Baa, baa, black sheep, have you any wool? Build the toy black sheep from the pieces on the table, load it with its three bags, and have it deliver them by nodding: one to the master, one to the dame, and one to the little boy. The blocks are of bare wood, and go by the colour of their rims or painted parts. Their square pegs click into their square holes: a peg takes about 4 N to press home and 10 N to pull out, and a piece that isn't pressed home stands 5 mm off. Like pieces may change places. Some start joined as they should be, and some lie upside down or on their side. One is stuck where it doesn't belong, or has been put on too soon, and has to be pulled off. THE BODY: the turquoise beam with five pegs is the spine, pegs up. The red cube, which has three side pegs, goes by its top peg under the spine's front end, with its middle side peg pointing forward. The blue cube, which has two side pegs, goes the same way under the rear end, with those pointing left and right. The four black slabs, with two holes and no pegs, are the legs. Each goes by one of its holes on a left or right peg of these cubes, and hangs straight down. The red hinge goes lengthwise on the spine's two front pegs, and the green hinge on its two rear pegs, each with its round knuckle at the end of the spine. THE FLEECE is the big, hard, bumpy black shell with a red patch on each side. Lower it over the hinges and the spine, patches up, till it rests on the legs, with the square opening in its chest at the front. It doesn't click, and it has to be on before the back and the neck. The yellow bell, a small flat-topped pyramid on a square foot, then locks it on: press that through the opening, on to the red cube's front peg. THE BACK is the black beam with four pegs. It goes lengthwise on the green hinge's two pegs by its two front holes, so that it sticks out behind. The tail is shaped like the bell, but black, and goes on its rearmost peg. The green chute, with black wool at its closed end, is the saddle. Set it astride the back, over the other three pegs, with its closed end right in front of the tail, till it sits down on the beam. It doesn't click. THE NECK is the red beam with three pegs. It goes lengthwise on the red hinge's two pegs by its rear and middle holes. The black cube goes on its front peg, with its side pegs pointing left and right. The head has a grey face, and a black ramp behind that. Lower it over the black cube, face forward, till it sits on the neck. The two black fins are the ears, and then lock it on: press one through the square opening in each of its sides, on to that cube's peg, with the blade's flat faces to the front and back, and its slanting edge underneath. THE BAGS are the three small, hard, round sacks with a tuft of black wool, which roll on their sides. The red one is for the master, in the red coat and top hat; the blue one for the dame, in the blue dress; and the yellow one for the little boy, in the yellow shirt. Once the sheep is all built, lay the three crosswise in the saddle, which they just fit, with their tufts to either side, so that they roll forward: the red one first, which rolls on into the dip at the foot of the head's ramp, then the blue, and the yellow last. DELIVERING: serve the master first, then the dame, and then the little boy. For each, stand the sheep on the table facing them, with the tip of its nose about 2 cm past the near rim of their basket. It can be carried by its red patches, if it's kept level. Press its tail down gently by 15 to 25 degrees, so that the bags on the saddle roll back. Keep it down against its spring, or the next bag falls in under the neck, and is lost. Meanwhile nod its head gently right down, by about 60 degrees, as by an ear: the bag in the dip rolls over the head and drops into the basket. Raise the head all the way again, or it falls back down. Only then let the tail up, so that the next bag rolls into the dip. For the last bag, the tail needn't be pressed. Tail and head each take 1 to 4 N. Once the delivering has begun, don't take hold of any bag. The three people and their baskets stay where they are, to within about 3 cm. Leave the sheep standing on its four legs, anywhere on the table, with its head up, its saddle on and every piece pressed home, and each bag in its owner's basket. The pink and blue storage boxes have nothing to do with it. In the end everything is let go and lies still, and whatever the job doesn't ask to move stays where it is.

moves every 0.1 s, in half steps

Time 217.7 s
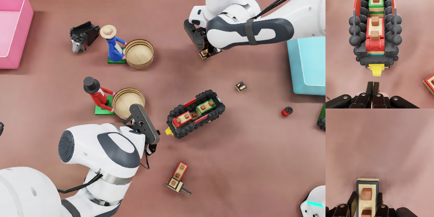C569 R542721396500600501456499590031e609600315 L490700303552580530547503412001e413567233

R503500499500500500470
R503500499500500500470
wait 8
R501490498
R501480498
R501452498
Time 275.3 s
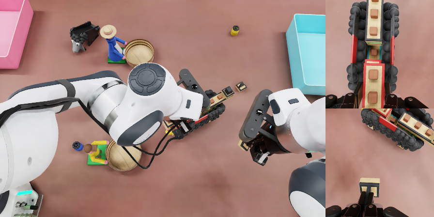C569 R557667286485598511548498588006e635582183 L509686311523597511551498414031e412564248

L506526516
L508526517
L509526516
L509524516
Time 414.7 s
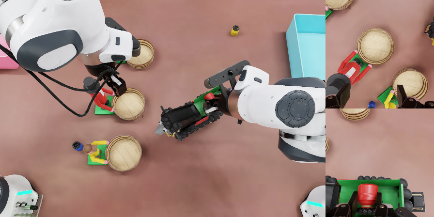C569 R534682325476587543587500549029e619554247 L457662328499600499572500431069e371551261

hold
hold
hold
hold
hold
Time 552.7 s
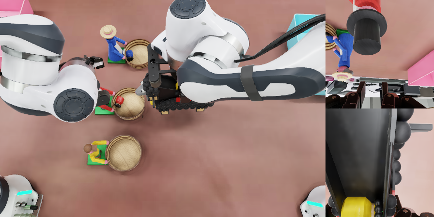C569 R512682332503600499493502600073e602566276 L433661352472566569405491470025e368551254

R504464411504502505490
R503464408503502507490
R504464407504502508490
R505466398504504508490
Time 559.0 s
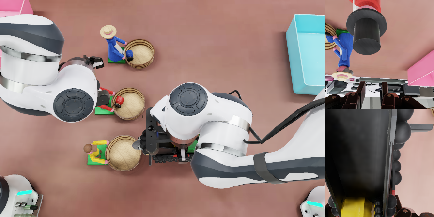C569 R510694291501600500497500600073e603561263 L433661352472566569405491470025e368551254

R499514504
R498512503
R501510503
R501510503
R501510503
R501510503
R501510503
R501510503
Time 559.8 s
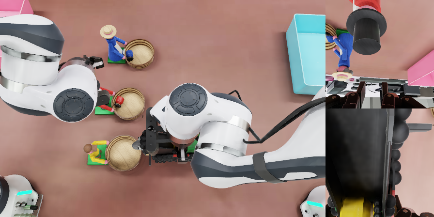C569 R510694291501600500497500600073e602561263 L433661352472566569405491470025e368551254

R501510503
R502510501
R503510499
R503508499
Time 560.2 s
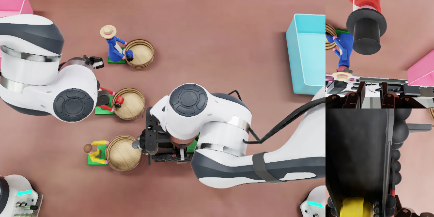C569 R509695292500600500498500600073e602561263 L433661352472566569405491470025e368551254

R503508499
R506508499
R506508499
R506508499
R502504501
R497498501
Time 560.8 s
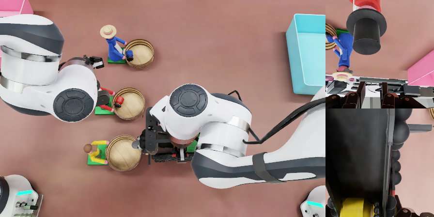C569 R509695292500600500498500600073e602561263 L433661352472566569405491470025e368551253

R497500501500500500515 L508492488
R497500501500500500515 L515486477501502498500
R497500501500500500515 L531484453501504498500
R498500499500500500512 L541484431
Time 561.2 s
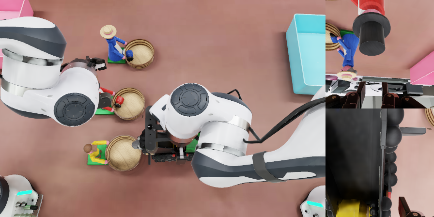C569 R508694293498600502498498600088e602561263 L436660350474566571404492472025e368551253

R504502491 L540488421499502497500
R505496489 L542490411499502497500
R505490489 L541494405
R507484490 L541496402499500497500
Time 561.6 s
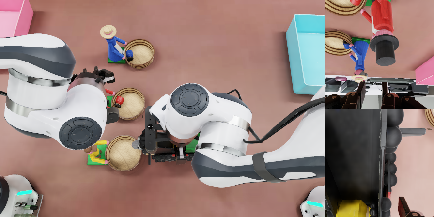C569 R508694293498600502497498600088e602561263 L444659339478566572403493477025e367551250

R507484490 L528498425
R507470490 L528498425499498497500
R507456490 L529498423499498497500
R507442490 L537498412498500496500
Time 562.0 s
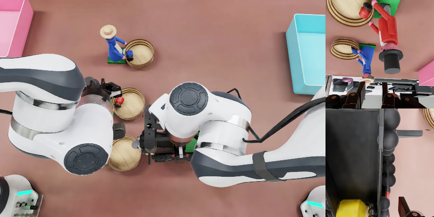C569 R508693293498600502497498600088e603561263 L450659329481565573402494480025e367551249

R508446488 L529496428
R512434486 L533496426
R514424483 L536494423499498497500
R513412480494500498500 L545496414
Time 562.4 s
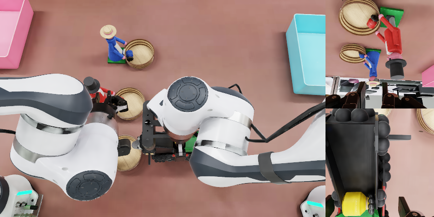C569 R508686294499600503498497600088e605559260 L455658320484565574402495483025e368551248

R512426482494498498500 L538498429
R534428482494498498500 L540502426498498499500
R557434483493498500500 L544508423
R576432483491498499500 L552512414496498499500
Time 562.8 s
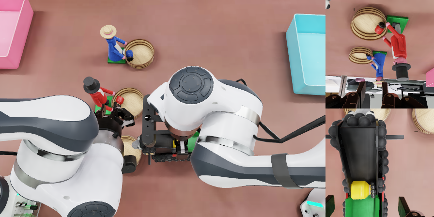C569 R509677294500600503499497600088e610557255 L461657310487564575401497486025e368551247

R571446487493498500500 L542514429
R585452487 L544516426496498502500
R595458486 L545518422496496502500
R610460486 L551518412497498501500
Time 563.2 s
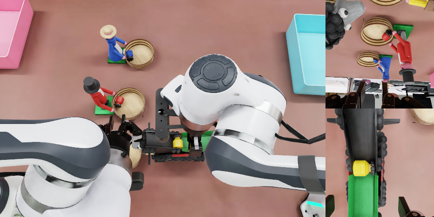C569 R518671295500600502499498600088e617555248 L467657301490564576401498489025e372551247

R592466484 L542516425
R595466484 L542520422
R598466483 L544524419496496502500
R606464484496496502500 L550526411
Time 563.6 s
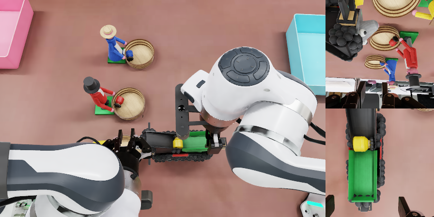C569 R529667296501600503499497600088e624554240 L474657291493564577400499492025e377551247

R586470483496496502500 L540524426496496502500
R585470480495498504500 L538534424496496502500
R585472477495498504500 L539544423496496502500
R589470478493498503500 L542550418496496502500
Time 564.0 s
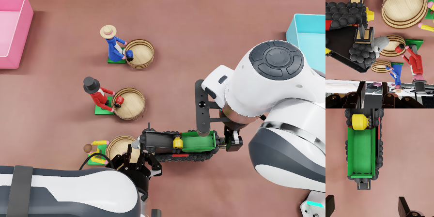C569 R540663297502600503499497600088e632554233 L480660282496564577400500495025e383552247

R572476478493496503500 L534544431
R557480475494496506500 L525556447498496503500
R542484473494496506500 L517562463
R535488473492496504500 L512564474499496502500
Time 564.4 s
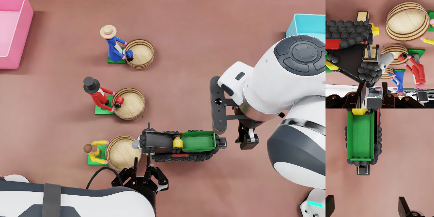C569 R547661297502600504499496600088e637555228 L483666275496565576400499495025e390554248

R532490473492496504500 L513558477
R527490474492496504500 L516552479501500498500
R524492475491496506500 L516542479
R519492474491496506500 L515538481
